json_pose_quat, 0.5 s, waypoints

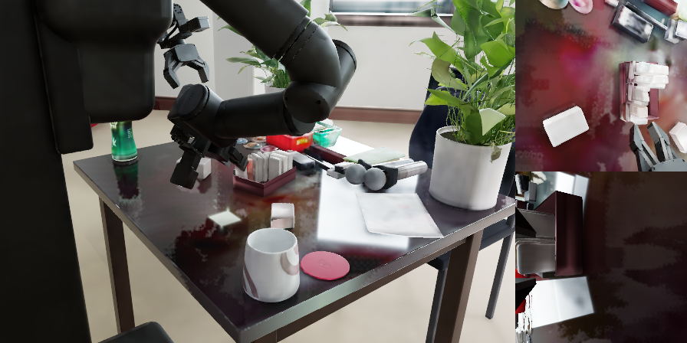R 259 12 78, 70 24 -67, -31 95 1, 39. L 288 272 213, 11 -41 -90, -96 -28 1, 106. Camera -310 -865 475, 54 75 -37, 81 -59 0
{"right": {"position": [0.259, 0.012, 0.078], "rotation": [0.401, -0.142, 0.903, 0.067], "gripper": 0.039}, "left": {"position": [0.288, 0.272, 0.213], "rotation": [0.133, 0.781, -0.586, 0.172], "gripper": 0.106}}

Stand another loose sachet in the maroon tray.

{"right": {"position": [0.245, 0.068, 0.112], "rotation": [0.179, -0.041, 0.965, 0.189], "gripper": 0.045}, "left": {"gripper": 0.107}}
